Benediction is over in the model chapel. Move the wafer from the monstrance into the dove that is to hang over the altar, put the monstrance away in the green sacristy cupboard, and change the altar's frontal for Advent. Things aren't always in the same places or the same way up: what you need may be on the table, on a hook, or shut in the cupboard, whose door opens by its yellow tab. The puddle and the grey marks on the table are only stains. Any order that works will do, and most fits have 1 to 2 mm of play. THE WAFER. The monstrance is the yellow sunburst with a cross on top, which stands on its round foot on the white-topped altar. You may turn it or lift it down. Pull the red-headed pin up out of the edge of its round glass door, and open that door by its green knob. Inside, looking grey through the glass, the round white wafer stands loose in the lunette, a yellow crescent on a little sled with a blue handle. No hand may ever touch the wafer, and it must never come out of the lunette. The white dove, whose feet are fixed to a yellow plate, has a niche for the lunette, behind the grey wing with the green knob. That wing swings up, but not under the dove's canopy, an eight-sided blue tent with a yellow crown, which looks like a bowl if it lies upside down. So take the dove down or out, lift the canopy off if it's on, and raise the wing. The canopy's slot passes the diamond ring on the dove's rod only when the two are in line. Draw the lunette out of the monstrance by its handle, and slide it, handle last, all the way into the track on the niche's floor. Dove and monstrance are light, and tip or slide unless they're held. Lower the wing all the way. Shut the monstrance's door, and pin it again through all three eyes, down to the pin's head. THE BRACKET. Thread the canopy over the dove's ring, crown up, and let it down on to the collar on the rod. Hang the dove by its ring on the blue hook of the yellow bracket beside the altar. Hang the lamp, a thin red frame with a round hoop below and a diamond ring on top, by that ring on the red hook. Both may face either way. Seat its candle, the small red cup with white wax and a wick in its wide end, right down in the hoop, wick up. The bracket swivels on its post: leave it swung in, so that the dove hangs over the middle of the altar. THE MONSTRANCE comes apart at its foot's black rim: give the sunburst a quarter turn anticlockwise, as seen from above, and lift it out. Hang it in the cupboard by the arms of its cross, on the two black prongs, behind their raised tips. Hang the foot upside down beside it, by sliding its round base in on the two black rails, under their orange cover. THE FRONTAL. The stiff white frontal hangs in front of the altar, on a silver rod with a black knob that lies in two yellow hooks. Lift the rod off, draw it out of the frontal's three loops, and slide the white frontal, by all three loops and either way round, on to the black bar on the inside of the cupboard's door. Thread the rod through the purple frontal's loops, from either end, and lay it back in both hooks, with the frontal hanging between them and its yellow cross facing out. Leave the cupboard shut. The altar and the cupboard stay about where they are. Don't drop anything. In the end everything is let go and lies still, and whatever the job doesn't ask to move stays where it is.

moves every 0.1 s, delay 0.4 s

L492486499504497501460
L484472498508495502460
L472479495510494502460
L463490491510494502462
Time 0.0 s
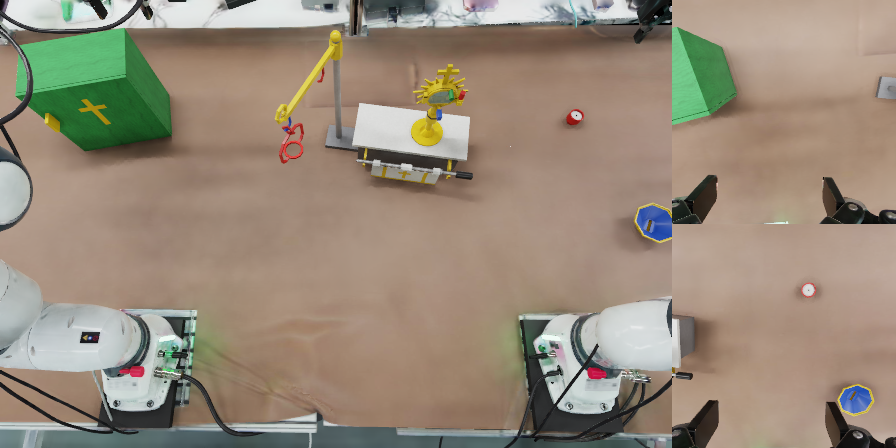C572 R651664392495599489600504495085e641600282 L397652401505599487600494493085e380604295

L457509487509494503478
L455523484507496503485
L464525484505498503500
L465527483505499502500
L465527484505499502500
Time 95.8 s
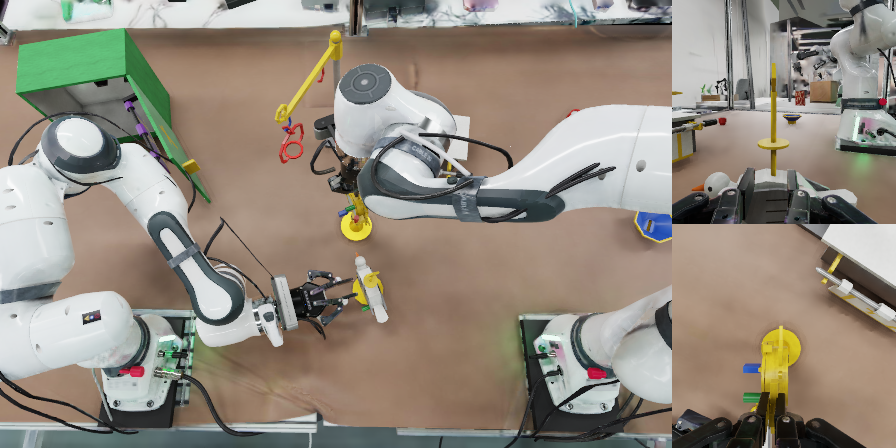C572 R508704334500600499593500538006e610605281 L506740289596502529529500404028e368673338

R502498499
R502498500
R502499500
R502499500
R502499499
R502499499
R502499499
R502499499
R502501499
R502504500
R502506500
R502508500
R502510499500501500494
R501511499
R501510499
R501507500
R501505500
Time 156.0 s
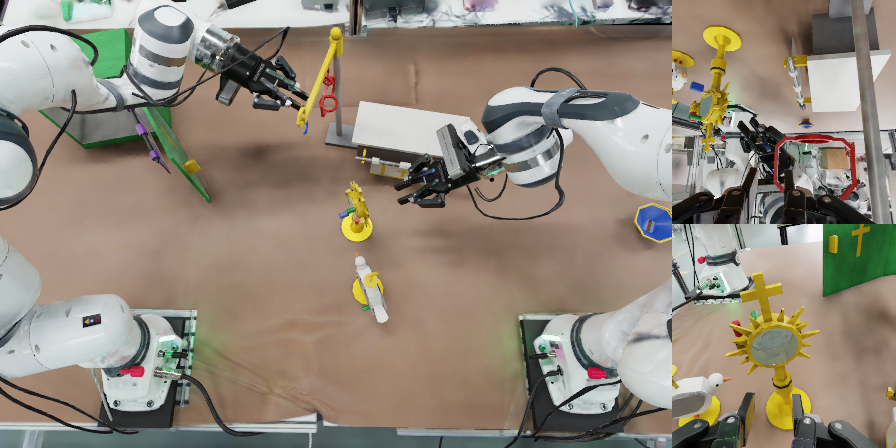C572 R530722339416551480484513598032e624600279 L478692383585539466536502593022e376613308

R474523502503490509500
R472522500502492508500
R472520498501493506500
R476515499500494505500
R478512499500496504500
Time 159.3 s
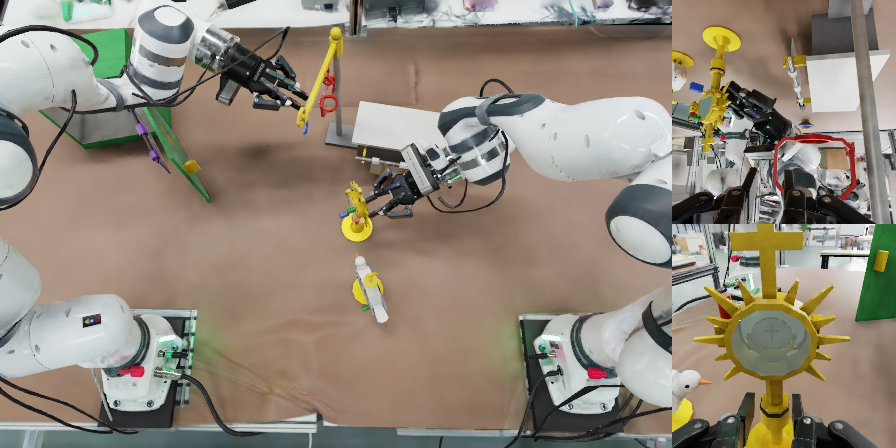C572 R512737336414538466463501593032e605614296 L478692383585539466536502593022e376613308

R502495498
R502495498
R502495498
R501496498e503498498
R500499499e501499499
R500500500e500500500
Re500500500
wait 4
R501498499
R502495498
R502495498
R502495498
R502495498
R502495498
R502495498
R502495498
R502495498
R502496498
R502497498
R503499497
R503500497
R503501497
R503501498
R503501498
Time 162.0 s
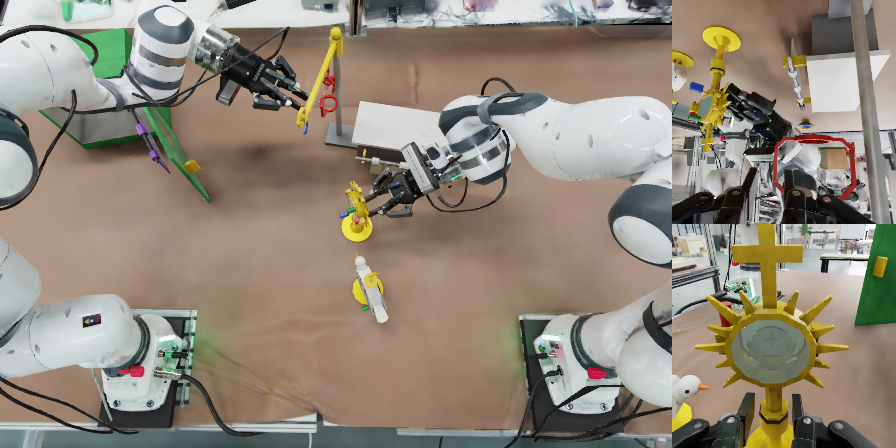C572 R512735336414538466463500593032e605613296 L478692383585539466536502593022e376613308

R502501498
R502501499
R502500499
R502500499
R502500499
R502501499
R502501499
R502501499
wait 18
R495502499
R490503498
R490503498
R487505498
R486505500
R485505501500502501500
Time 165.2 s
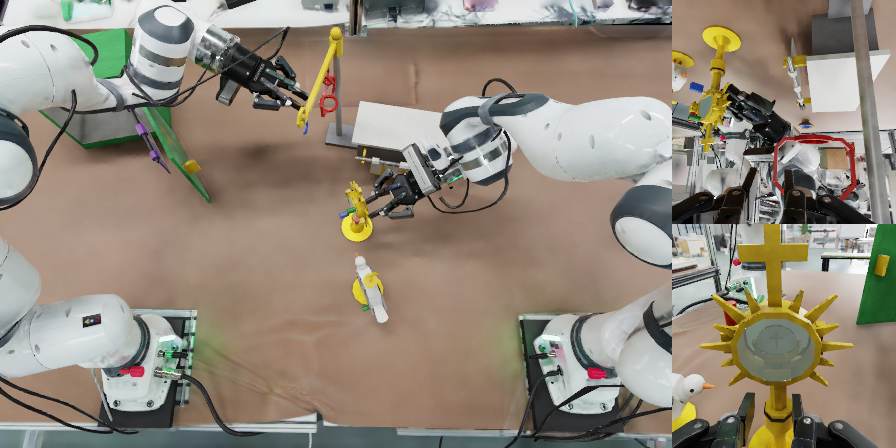C572 R513735335414538465463501593032e605613296 L478692383585539466536502593022e376613308

R486505504500503502500
R484505504500503502500
R483507504500503502500
R482508504500503502500
R482509504500503502500
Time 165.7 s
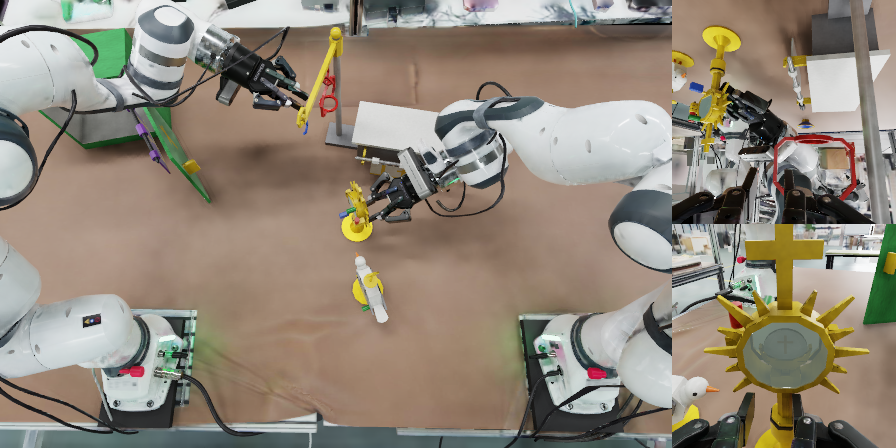C572 R511736333415539464461501592032e604613295 L478692383585539466536502593022e376613308

R484509504
R486509506
R487509507
R488509507
R488509507
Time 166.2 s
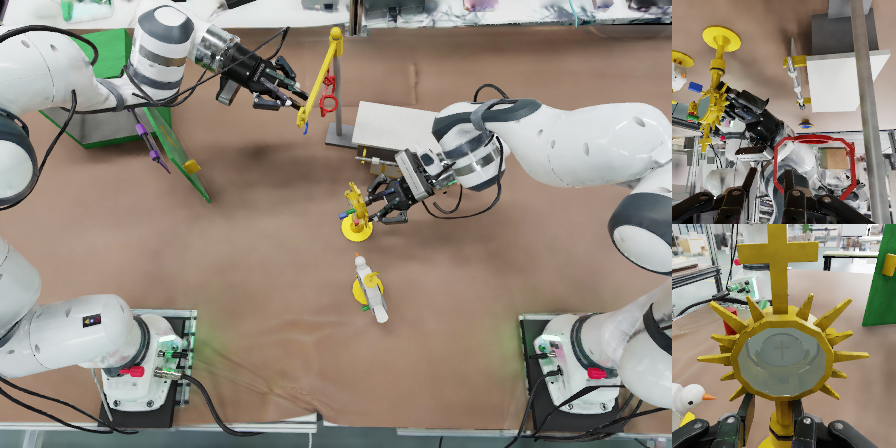C572 R509736332415538465462501593032e604613294 L478692383585539466536502593022e376613308

R488509507
R488509507
R488509507
R490509506
R493508505
R497506504
R500502503
R502498502
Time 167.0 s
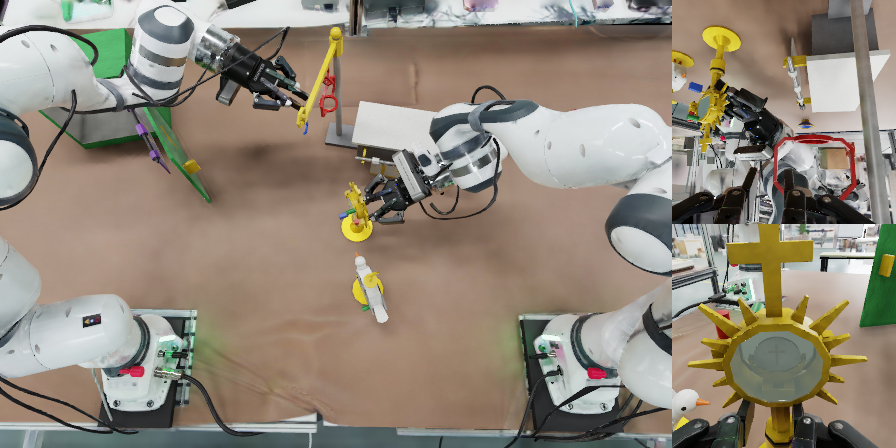C572 R507736332414538466464502593032e603614295 L478692383585539466536502593022e376613308

R502496501
R502494500
R502495500
R503495499
R503495499
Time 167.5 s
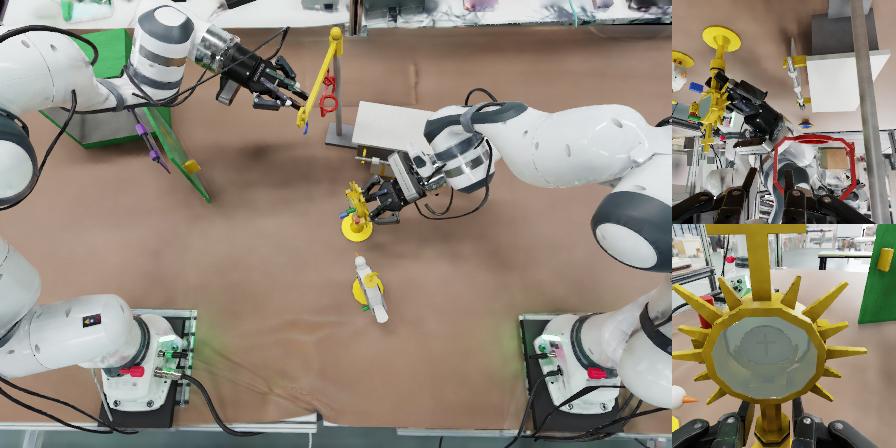C572 R505739333414538466464501593032e601616296 L478692383585539466536502593022e376613308

R503495499
R503495499
R503495499
R503495499
R503495499
R503495498
R502495498
R502495497
R502495497
R501497497
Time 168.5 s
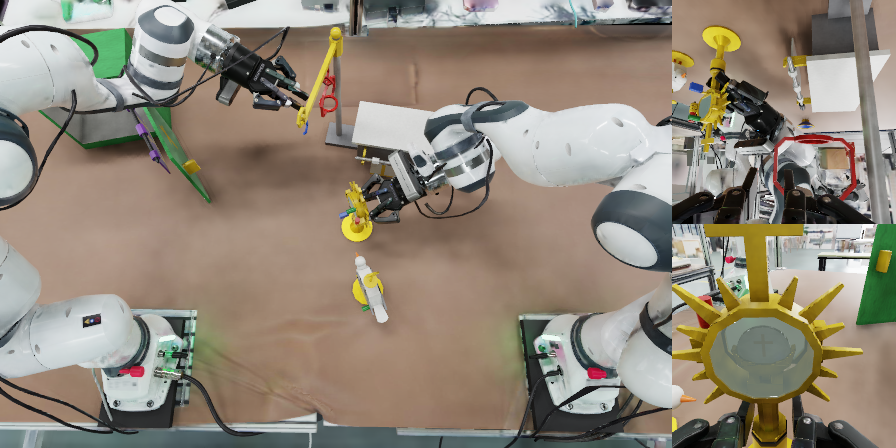C572 R505739334413538467464500593032e601616297 L478692383585539466536502593022e376613308

R501498498
R501499499
R500500500
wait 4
R504498501
R509496503
R508496503
R511495503
R512494501
R514493500
R515492500
R517492500
R518491499
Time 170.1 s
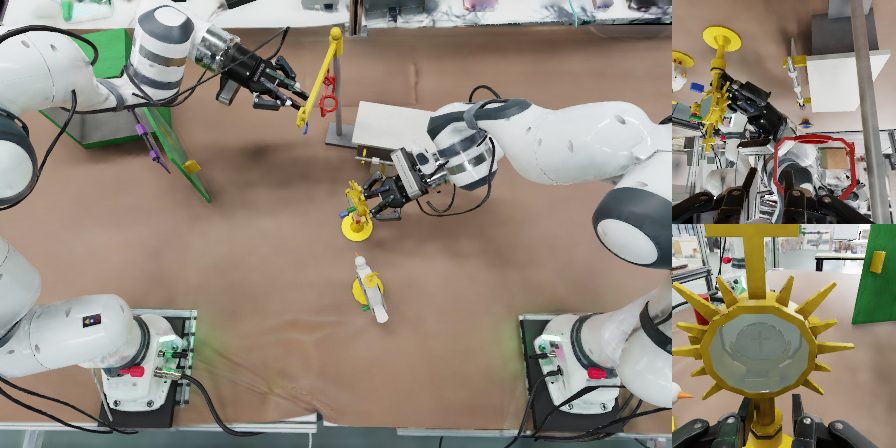C572 R506739336413537468466500594032e602616297 L478692383585539466536502593022e376613308

R518491498
R515491497
R513491496
R511492494
R510493494
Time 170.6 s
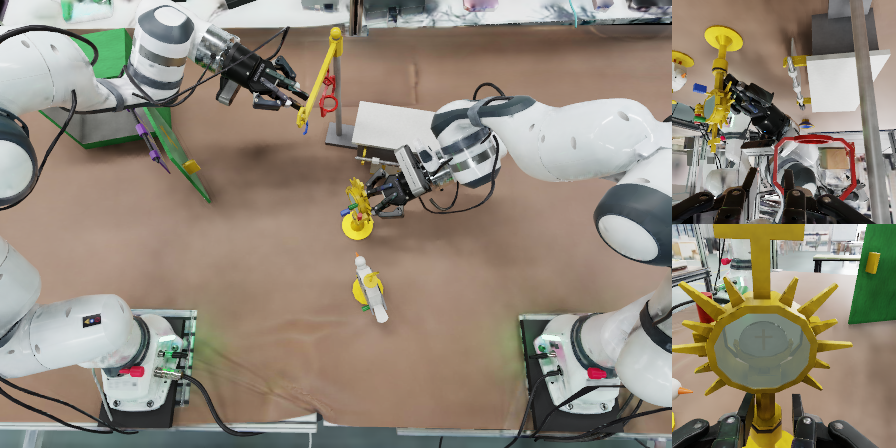C572 R508739338413537468466500594032e602616298 L478692383585539466536502593022e376613308

R510493493
R510494493
R510494493
R510494493
R510494493
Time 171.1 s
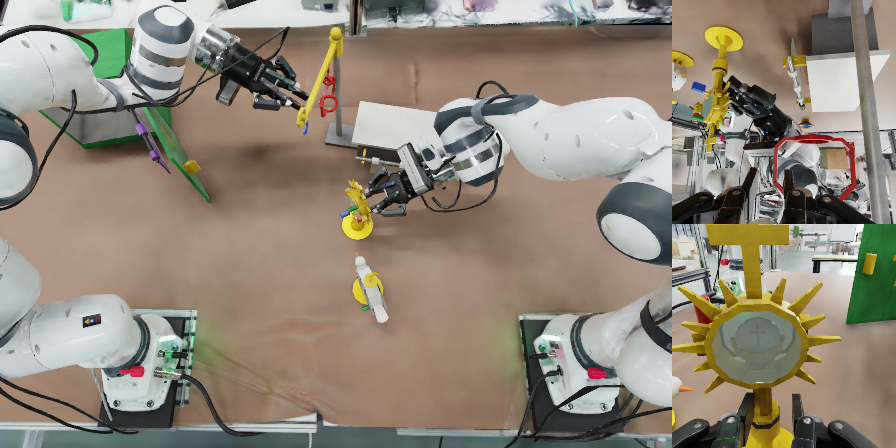C572 R509738339412537469466500594032e603616298 L478692383586539466536502593022e376613308

R510494493
R509494494
R506494495
R503496496
R500499497
R498501498
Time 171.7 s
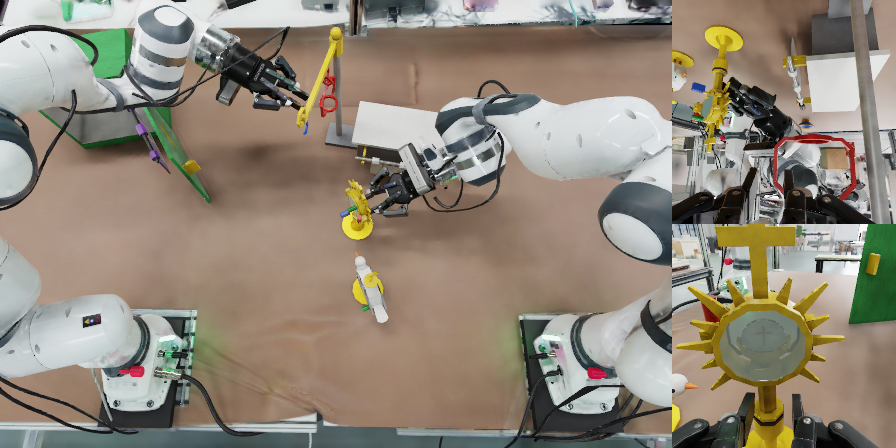C572 R511737338413537467465500594032e604615298 L478692383586539466536502593022e376613308

R498502499
R497503499
R497503499
R497503499
R497503499
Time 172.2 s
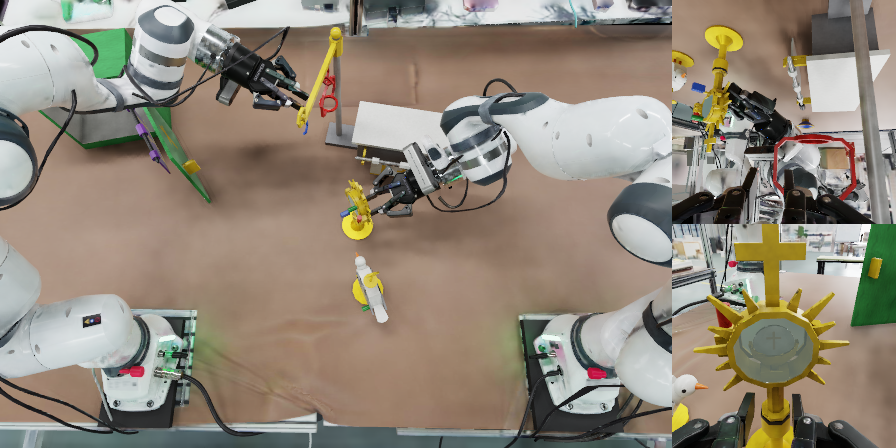C572 R512736337413537467464500593032e605614296 L478692383586539466536502593022e376613308

R497503499
R497503500
R498503501
R499503502
R499502502
R499502503
R499502502
R499502502
R494503499
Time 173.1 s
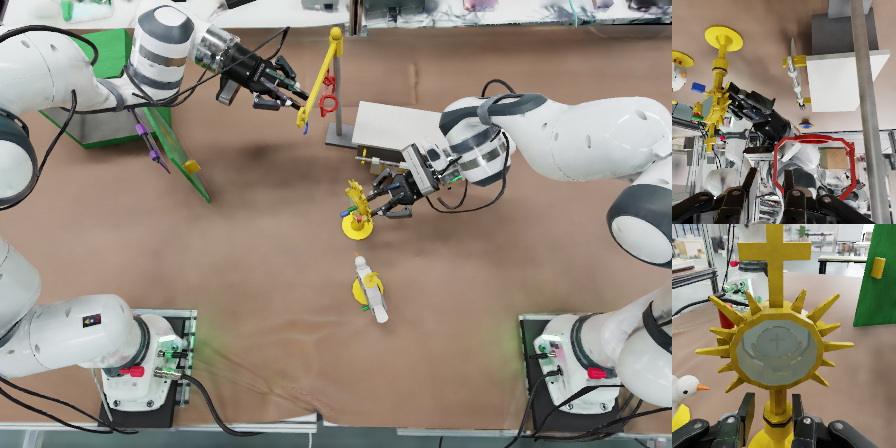C572 R512736336413537467464500593032e605614296 L478692383586539466536502593022e376613308

R490504497
R490504497
R488505498
R488506499
R487506501
R485507501
R484508502
R483508501
R483509502
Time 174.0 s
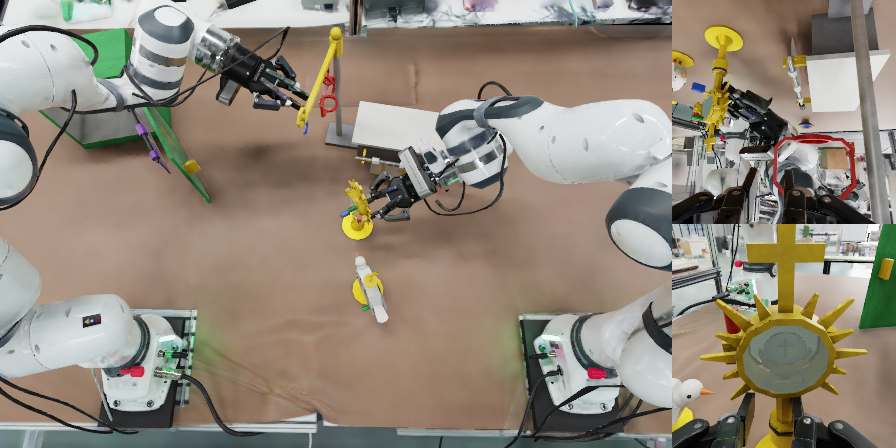C572 R510736334414537465462500592032e604614295 L478692383586539466536502593022e376613308

R485509502
R487509504
R488509505
R488509505
R488509505
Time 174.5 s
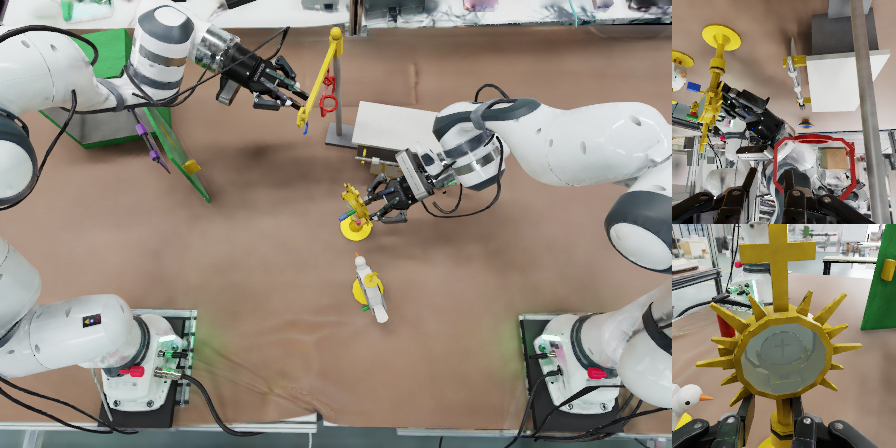C572 R509736332414537465462500593032e603614295 L478692383586539466536502593022e376613308

R488509505
R488509505
R488509505
R490508505
R493506506
R497504506
R499502506
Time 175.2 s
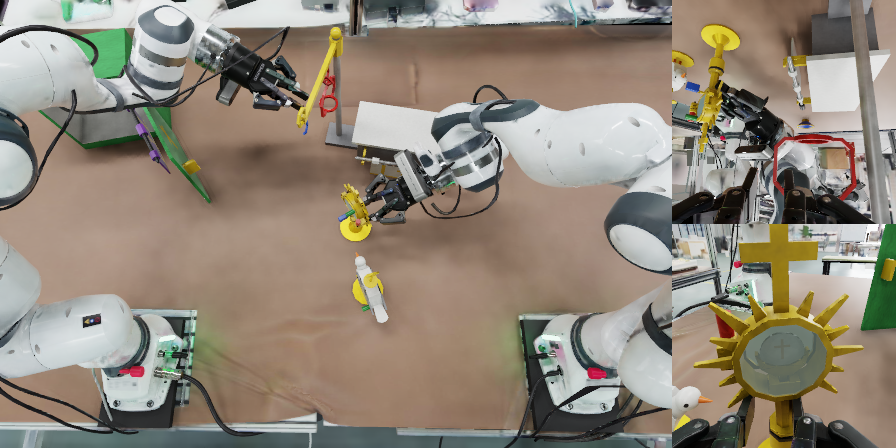C572 R508736332414537466463500593032e603614295 L478692383586539466536502593022e376613308

R500500505
R501499505
R501499505
R501499505
R501499504
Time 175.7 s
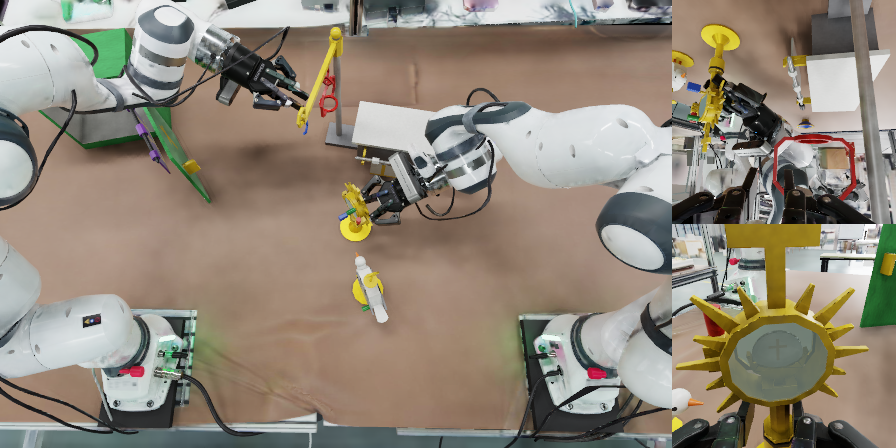C572 R505738332414537466464500593032e601615296 L478692383586539466536502593022e376613308

R501499504
R501500504
R501500504
R501500504
R501499504
R501500504
R501500503
R501500503
R502500503
R502500503
R502500503
R502500503
R501500503
R501500502
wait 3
R500499500500499500468
R500499500500499500468
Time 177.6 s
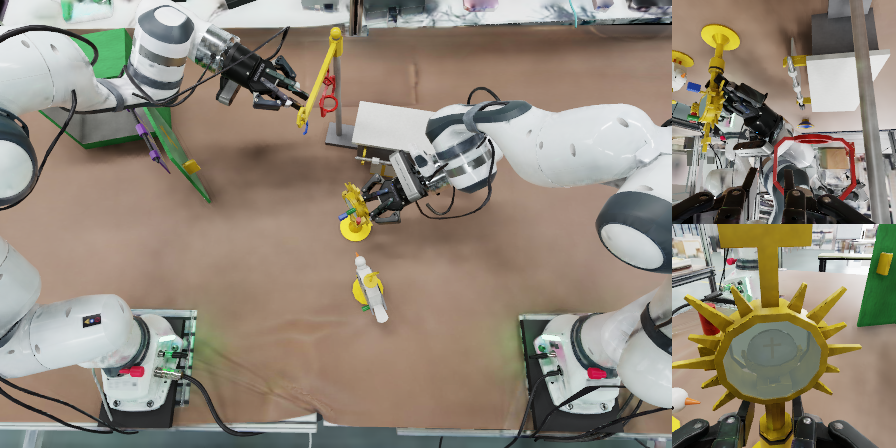C572 R505738333413537467464500593032e602615296 L478692383586539466536502593022e376613308

R500499500500499500471
R500500500500499500484
R500500500500499500484
R500500500500499500484
hold
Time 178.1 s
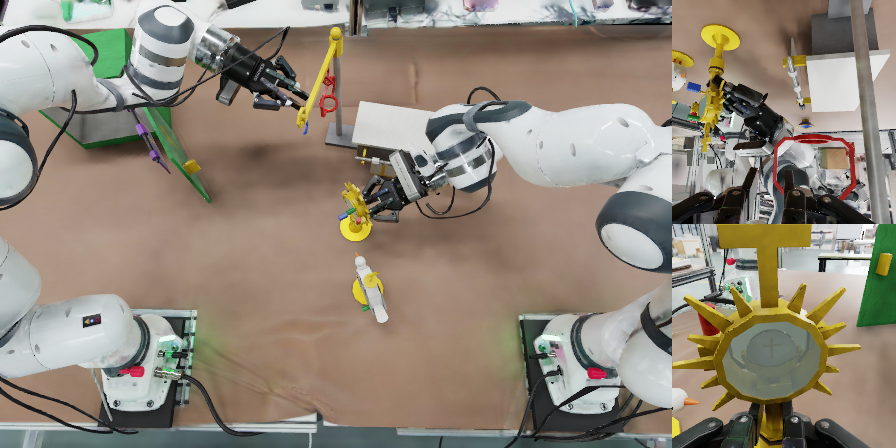C572 R505738334413537467464500593017e602615296 L478692383586539466536502593022e376613308

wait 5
R502500498
R502500498
R502500498
R502500498
R502500498
R501500498
R501500498
hold
hold
hold
hold
L500493500507504500477
L500486500514508500478
L499480499519512501478
L497477496522514502495
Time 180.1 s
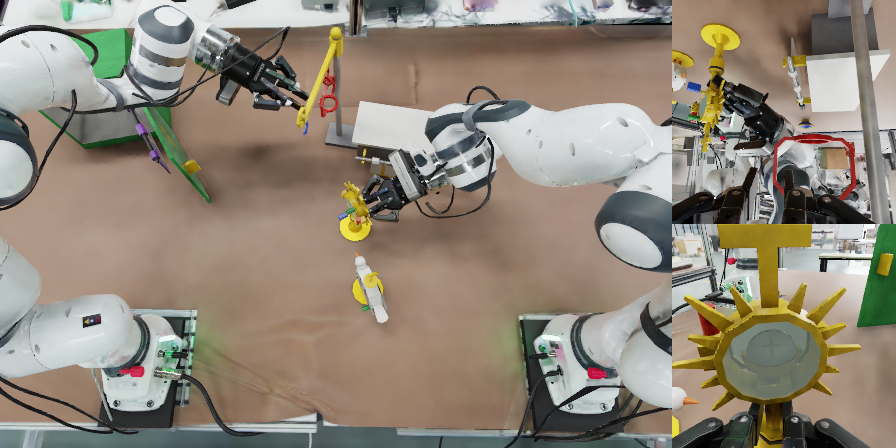C572 R505738334414537466464500593017e601616296 L478692383586539466536502593022e376613308

L495474494523516503500
L494474492524516503500
L493474492524516504500
L493475492524516504500
L493476491523517504500
